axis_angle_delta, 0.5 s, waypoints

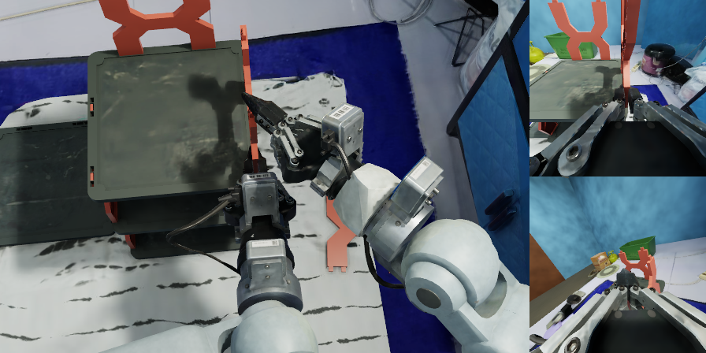R 478 55 506, 77 63 -5, 59 -75 -29, 0. L 476 51 357, 95 -2 -32, -2 -100 1, 6. Camera 109 79 1188, 37 -4 -93, -12 -99 0

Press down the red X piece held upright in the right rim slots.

right position: 0.1 0.1 -0.5; rotation: -0.85 -0.29 0.43 0.2
left position: 0.0 0.0 0.0; rotation: 0.95 0.32 0.00 0.1; gripper: 0.0
